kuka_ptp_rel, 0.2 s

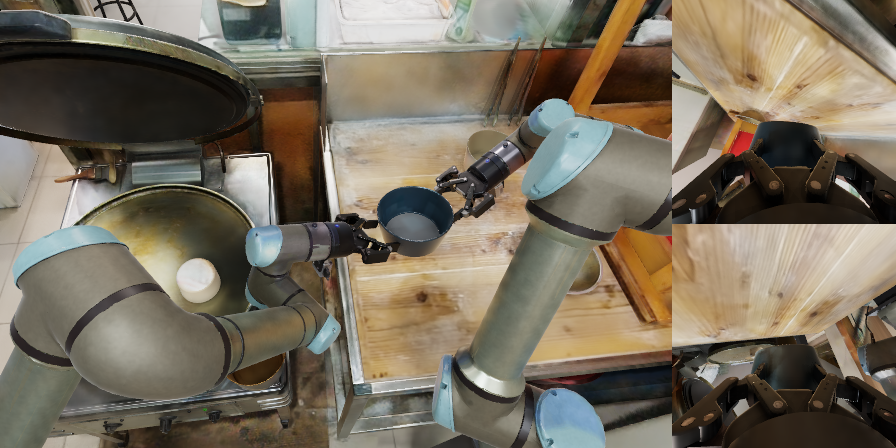R joints 55 -57 89 -59 -58 -149, 490 -415 145, -31 87 -38, -94 -24 24, 79. L joints 31 -42 95 -209 -112 -5, 455 -270 141, 13 -91 -38, 94 24 -24, 80. Camera 6 1 940, 52 -17 -83, -25 -97 5

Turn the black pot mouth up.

R: PTP_REL {A1 -0.18, A2 -2.39, A3 3.26, A4 -5.93, A5 0.12, A6 -2.11}
R: GRIP(79.6)
L: PTP_REL {A1 -0.94, A2 -1.46, A3 0.63, A4 4.67, A5 2.85, A6 5.36}
L: GRIP(79.6)
